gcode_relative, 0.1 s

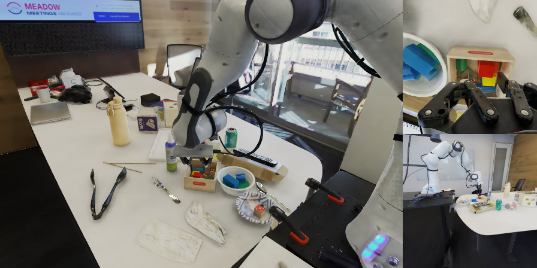R 589 50 93, 3 -16 -99, 75 66 -9, 47. Camera 12 542 648, 67 -58 -46, -65 -76 2

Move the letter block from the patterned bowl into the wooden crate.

G91 G1 X-14.1 Y-3.7 Z1.3 A0.7 B0.5 C2.9 S46.2
